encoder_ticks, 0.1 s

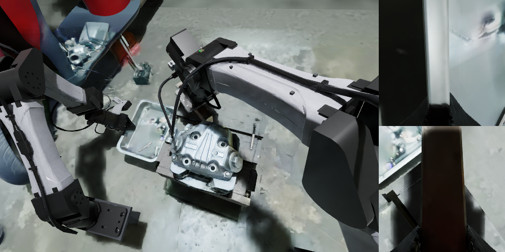R joints 48 133 113 -48 2 2, 364 91 371, 27 25 -93, 71 -70 2, 30. L joints 26 143 67 -14 27 29, 342 389 138, 19 -43 -88, -10 -90 42, 10. Camera 56 -19 849, 41 20 -89, 21 -97 -12
2595,3561,3336,1500,2067,2072,30,2347,3680,2809,1887,2361,2382,10

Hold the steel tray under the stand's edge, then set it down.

2583,3542,3280,1545,2029,2003,0,2374,3774,2895,1884,2364,2406,0
